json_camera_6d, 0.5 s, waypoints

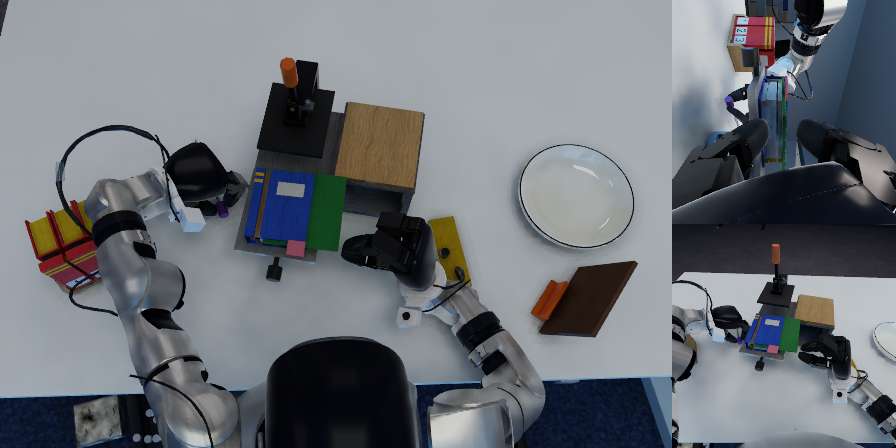R 17 30 758, -97 -22 6, 2 -34 -94, 22, tips -13 69 129, -13 99 126, -49 43 59. L -187 -33 896, 10 38 92, 90 -42 8, 14, tips 5 71 124, 7 92 131, 46 40 57. Camera 849, 0 -36 -93
{"right": {"position": [0.017, 0.030, 0.758], "rotation": [-0.228, 0.914, -0.336, 0.021, -0.340, -0.940], "gripper": 0.022, "thumb": [-0.013, 0.069, 0.129], "index": [-0.013, 0.099, 0.126], "middle": [-0.049, 0.043, 0.059]}, "left": {"position": [-0.187, -0.033, 0.896], "rotation": [-0.418, -0.825, 0.381, 0.903, -0.423, 0.077], "gripper": 0.014, "thumb": [0.005, 0.071, 0.124], "index": [0.007, 0.092, 0.131], "middle": [0.046, 0.040, 0.057]}}

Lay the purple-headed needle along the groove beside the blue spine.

{"right": {"position": [0.017, 0.030, 0.758], "rotation": [-0.228, 0.914, -0.336, 0.022, -0.340, -0.940], "gripper": 0.028, "thumb": [-0.013, 0.069, 0.128], "index": [-0.013, 0.099, 0.126], "middle": [-0.049, 0.043, 0.059]}, "left": {"position": [-0.163, -0.014, 0.754], "rotation": [-0.252, -0.956, 0.153, 0.958, -0.268, -0.099], "gripper": 0.000, "thumb": [0.005, 0.071, 0.124], "index": [0.007, 0.092, 0.131], "middle": [0.046, 0.040, 0.057]}}
